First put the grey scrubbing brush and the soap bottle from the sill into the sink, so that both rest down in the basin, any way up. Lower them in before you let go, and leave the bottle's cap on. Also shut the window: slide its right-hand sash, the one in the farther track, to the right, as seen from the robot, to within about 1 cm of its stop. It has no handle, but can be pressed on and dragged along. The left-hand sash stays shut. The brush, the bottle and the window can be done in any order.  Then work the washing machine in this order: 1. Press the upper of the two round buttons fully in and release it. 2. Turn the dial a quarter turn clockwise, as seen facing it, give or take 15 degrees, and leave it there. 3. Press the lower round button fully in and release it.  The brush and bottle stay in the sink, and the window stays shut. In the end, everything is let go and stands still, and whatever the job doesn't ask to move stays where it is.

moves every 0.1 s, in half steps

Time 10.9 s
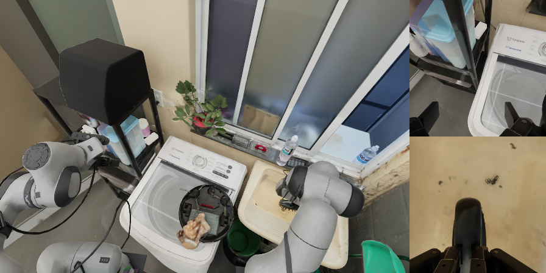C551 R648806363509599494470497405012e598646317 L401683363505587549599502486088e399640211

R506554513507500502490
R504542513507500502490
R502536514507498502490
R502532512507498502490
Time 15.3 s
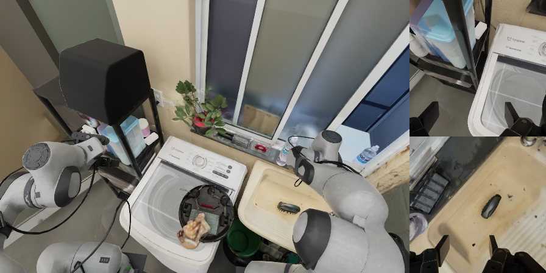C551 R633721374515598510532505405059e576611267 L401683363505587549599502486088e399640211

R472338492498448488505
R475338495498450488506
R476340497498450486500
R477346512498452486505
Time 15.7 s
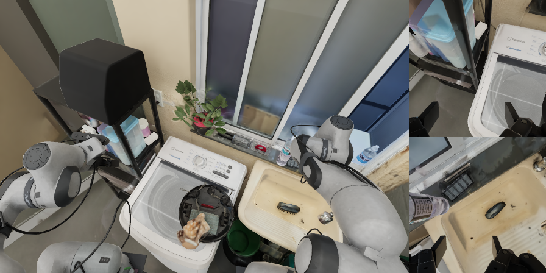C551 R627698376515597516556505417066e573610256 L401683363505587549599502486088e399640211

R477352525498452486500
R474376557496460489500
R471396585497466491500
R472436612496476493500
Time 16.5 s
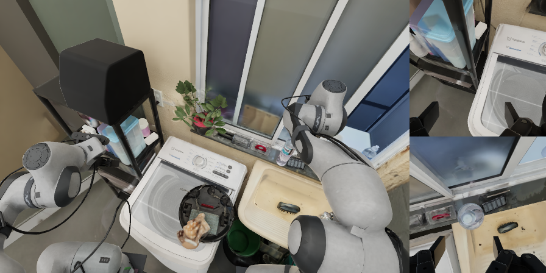C551 R617676399516596523577502436069e573611268 L401683363505587549599502486088e399640211

R510498537493502498500
R513492515496504499500
R511488501
R509490497
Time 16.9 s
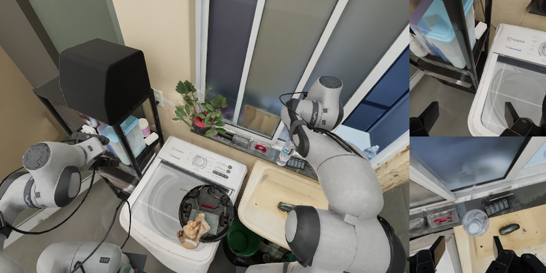C551 R617677404516596522577502436069e574612274 L401683363505587549599502486088e399640211

R511492494
R509496497
R510500499
R508502499
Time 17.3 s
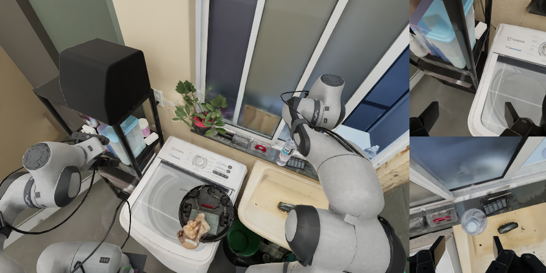C551 R617676404516597520576501435069e574612274 L401683363505587549599502486088e399640211

R504502501
hold
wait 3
R503526503
R505552509
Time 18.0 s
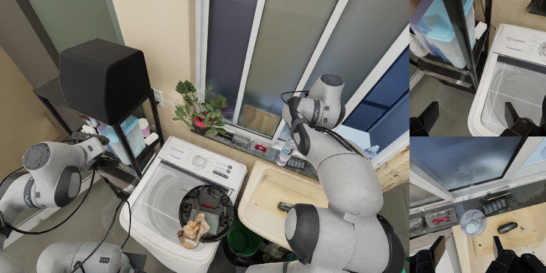C551 R618677404516597519576500435069e574613275 L401683363505587549599502486088e399640211

R509580514499500498493
R511598520501500497493
R509582516504500499494
R509574514
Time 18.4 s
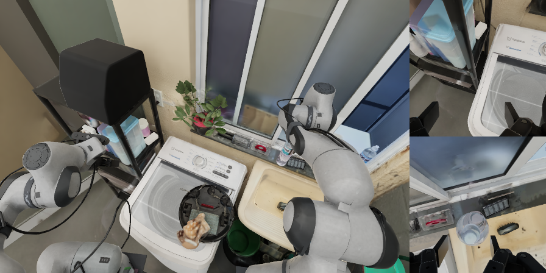C551 R619689406516597517576499435061e574614279 L401683363505587549599502486088e399640211

R508562512
R504542507506500498460
R501526504504500501460
R500512500504500501460
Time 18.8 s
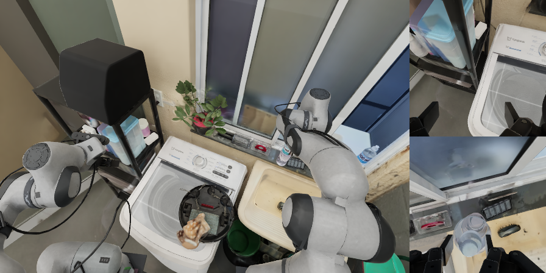C551 R620695407517597517576498435043e575614281 L401683363505587549599502486088e399640211

R500504500506500500460
R500502500506500500462
R500504500506500500469
R497504499504500501470
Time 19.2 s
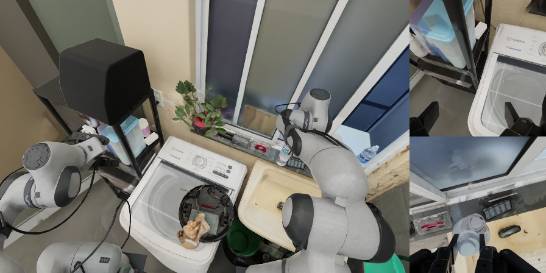C551 R620695408517597518576499435031e575614281 L401683363505587549599502486088e399640211

R497504499504500501470
R497504499
R497504499
R497504499
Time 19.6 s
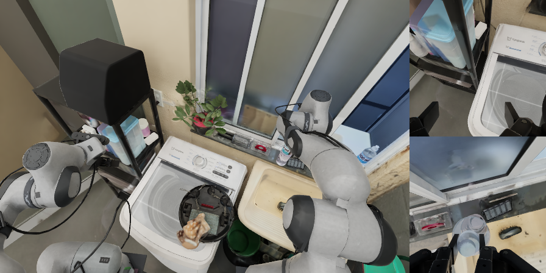C551 R620695407517597520576500435031e575614280 L401683363505587549599502486088e399640211

R496504501
R496486501
R496468501
R498440501
R498414501
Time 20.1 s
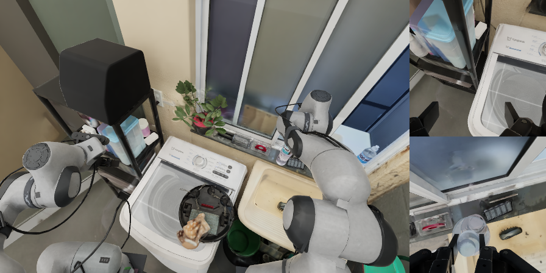C551 R620694408517596520576500435031e575614280 L401683363505587549599502486088e399640211

R497416499
R497430497
R496452495
R496466495
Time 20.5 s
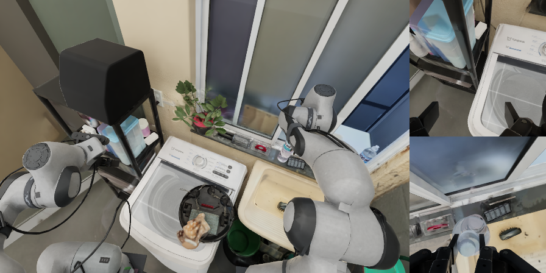C551 R620688408517596521576501435031e574614278 L401683363505587549599502486088e399640211

R497472497
R499474498
R499482498
R500492500
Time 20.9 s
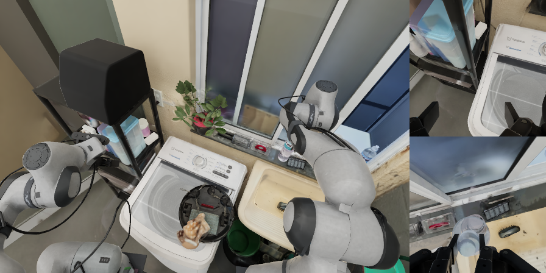C551 R620684408517597520576500435031e574614278 L401683363505587549599502486088e399640211

hold
R502504499
R502504499
R503504501
R503504501
R501504502
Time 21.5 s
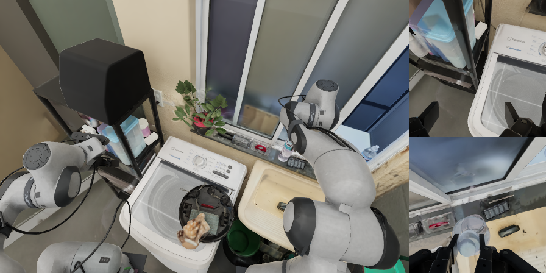C551 R620684407517597520576500435031e574614278 L401683363505587549599502486088e399640211

R501504502
hold
hold
hold
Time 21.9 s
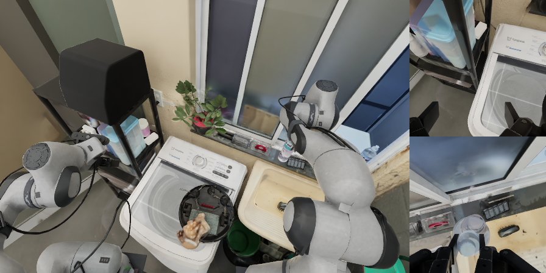C551 R620685407517597519576500435031e574614278 L401683363505587549599502486088e399640211

hold
R499496471
R496494442
R493494435
R490500413
R490506398
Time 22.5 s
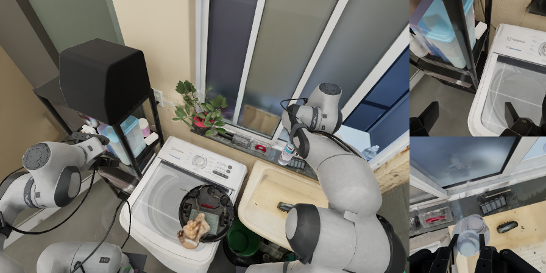C551 R619685401515597519576501435031e574612273 L401683363505587549599502486088e399640211

R490510394
R492530398501500497490
R491548404
R495562413501498497490
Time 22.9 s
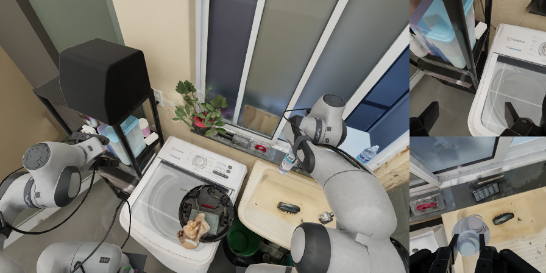C551 R618689388514598517576501435031e573611263 L401683363505587549599502486088e399640211

R496578432499498496490
R499586446499498498490
R501592460
R503568472
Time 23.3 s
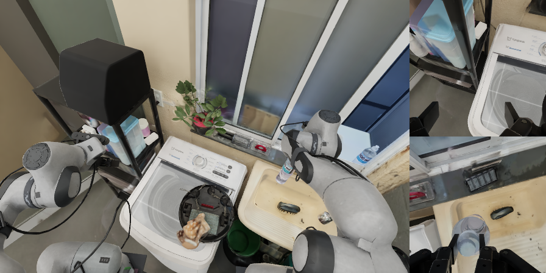C551 R617702381512598516576501435031e573610259 L401683363505587549599502486088e399640211

R505568477499498498490
R508572485
R510586491499500498490
R508572493
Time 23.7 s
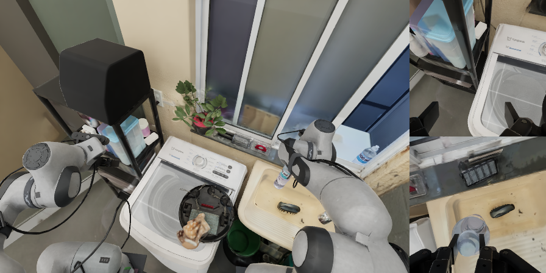C551 R618713379512598514576500435031e574611261 L401683363505587549599502486088e399640211

R508578493498500501490
R506582494
R507590496499498503490
R503574495
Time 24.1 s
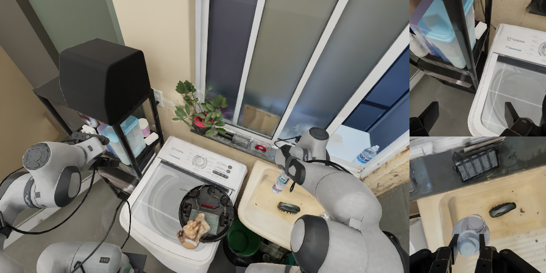C551 R618723379511599513576500435031e574611266 L401683363505587549599502486088e399640211

R503576495
R503580497501500502490
R503590495499500503490
R503572495
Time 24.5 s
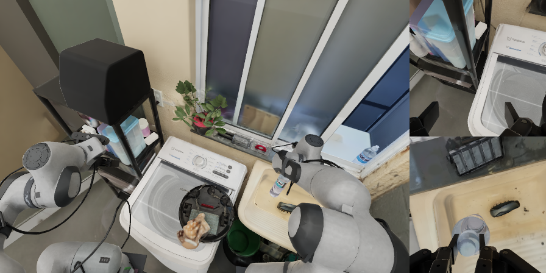C551 R618737378510599511576499435031e576613274 L401683363505587549599502486088e399640211

R503576495
R503580497
R503590495
R502572493
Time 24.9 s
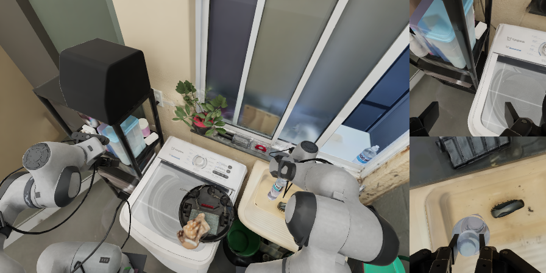C551 R619749378509599510576499435031e577615282 L401683363505587549599502486088e399640211

R502572493
R501564496
R499558496
R499552496
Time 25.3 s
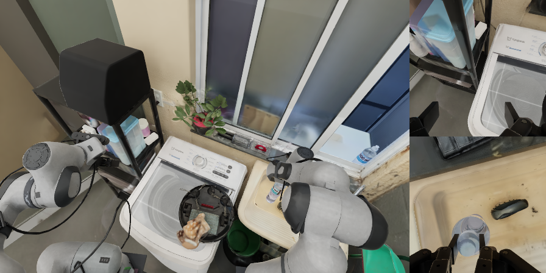C551 R619759378510599510576499435031e578618290 L401683363505587549599502486088e399640211

R497544497
R495528497
R495522497
R497518497
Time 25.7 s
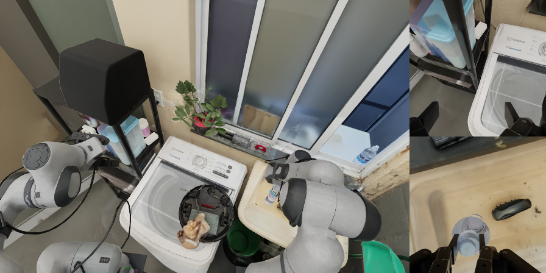C551 R619764378510599510576499435031e578620294 L401683363505587549599502486088e399640211

R497516497
R497518497
R497518497
R497518497
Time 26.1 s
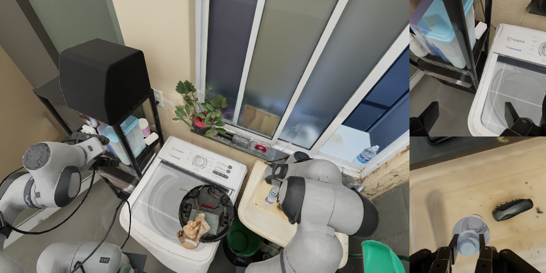C551 R619767378510599510576499435031e579621296 L401683363505587549599502486088e399640211

R497514497
R497508499503500501540
R496502499503500501540
R497498499502500499540
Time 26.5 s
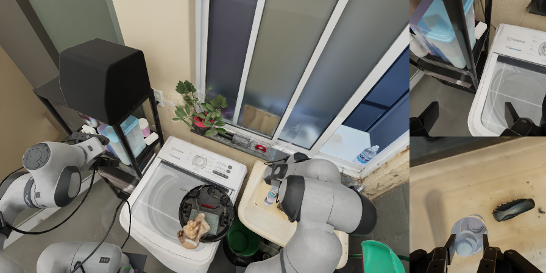C551 R619768378509599510576500435044e579622297 L401683363505587549599502486088e399640211

R497498499500500500531
R496500495500500500522
R496502493500500500512
R496502493
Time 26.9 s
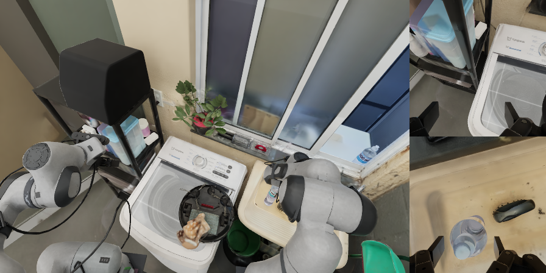C551 R619768379509599511576500435071e579622297 L401683363505587549599502486088e399640211

R496502493
R496502493
R496502493
R496500495
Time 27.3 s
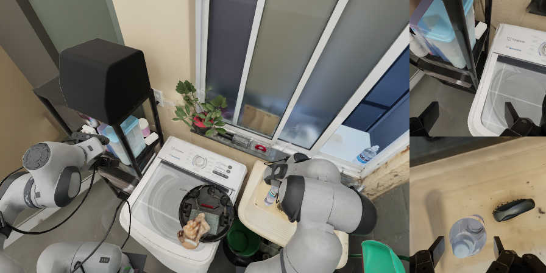C551 R619769378509599510576500435070e579622297 L401683363505587549599502486088e399640211

R497498497
R498496501
R498496501
R498496501
R498496501
hold
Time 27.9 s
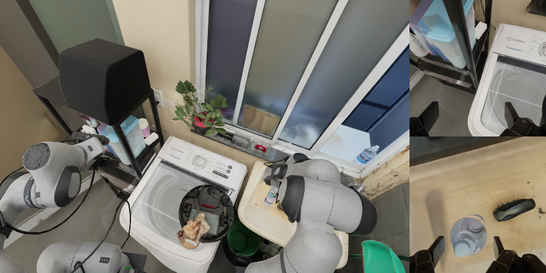C551 R619768378509599511576500435070e579622296 L401683363505587549599502486088e399640211

hold
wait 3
R501464497 L532514506500504500500
R502428499 L563528511500506500500
R501384497 L604544521497510499500
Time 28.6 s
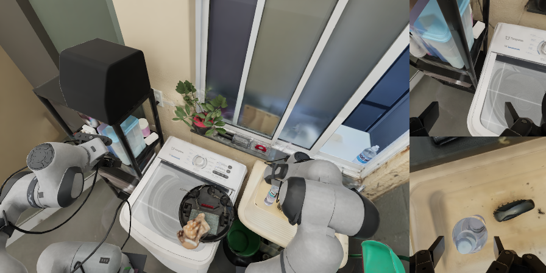C551 R619764379509599511576501435070e578620293 L405685363506587549599503484088e398639212

R501352497500502500500 L631556526499512498500
R508336504506512500495 L643564533497512497500
R512332511512522498495 L646568534497512497500
R519348519518532498490 L646568534497512497500
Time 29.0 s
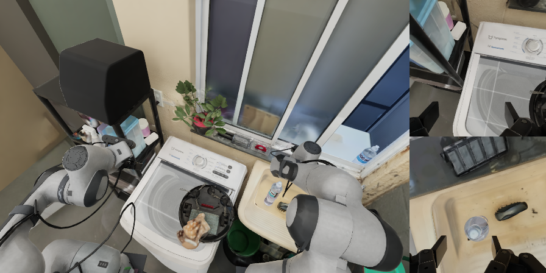C551 R619741381509598517572505431064e576614278 L424693367509588548597503477088e395632218

R523368526523540499494 L647568536497512497500
R526392529525544498489 L647570536497510497500
R527410531525546498494 L647570538496510495500
R531424536527546498489 L648568540494508496500
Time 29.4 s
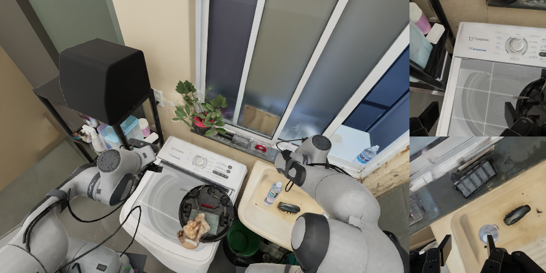C551 R621723385513595528556517419052e575611267 L444704370511588547596503471088e397623231

R535430541528546497494 L651564543494508496500
R535432543528546497490 L652564547494508496494
R535432543528548497495 L655566548494508496494
R533430544530548496489 L654568551494508496493
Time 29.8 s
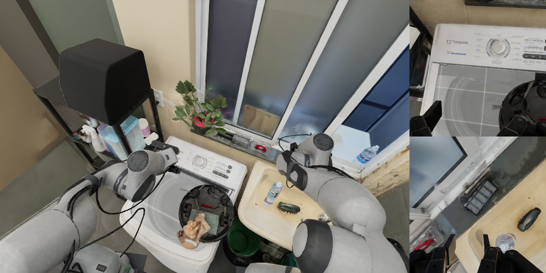C551 R625713391520590539536530412041e574611263 L465713374514588545594502466082e404614249

R534428546530548496493 L648570554495506497500
R534428546531546498489 L646570559496506499500
R535428548531546498494 L647570561495504497500
R535428549531546498489 L648568561494504496494
